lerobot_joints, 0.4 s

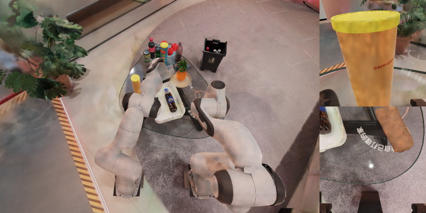R joints -1 -38 1 -160 -1 121 45, 321 -256 299, -3 -2 -100, -1 -100 2, 78. L joints -23 57 4 -69 48 92 -82, 681 168 131, -7 85 -51, 100 4 -7, 77. Camera -172 32 1251, 49 0 -87, 1 -100 0
{"right_j1.pos": -0.6, "right_j2.pos": -37.8, "right_j3.pos": 0.8, "right_j4.pos": -160.1, "right_j5.pos": -1.1, "right_j6.pos": 120.5, "right_j7.pos": 45.5, "right_grip.pos": 100, "left_j1.pos": -22.8, "left_j2.pos": 57.4, "left_j3.pos": 3.9, "left_j4.pos": -68.6, "left_j5.pos": 48.1, "left_j6.pos": 91.6, "left_j7.pos": -82.0, "left_grip.pos": 98}

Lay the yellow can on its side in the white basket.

{"right_j1.pos": -0.6, "right_j2.pos": -37.8, "right_j3.pos": 0.8, "right_j4.pos": -160.1, "right_j5.pos": -1.1, "right_j6.pos": 120.5, "right_j7.pos": 45.5, "right_grip.pos": 100, "left_j1.pos": -24.6, "left_j2.pos": 60.1, "left_j3.pos": 5.5, "left_j4.pos": -64.7, "left_j5.pos": 48.8, "left_j6.pos": 88.5, "left_j7.pos": -85.3, "left_grip.pos": 100}
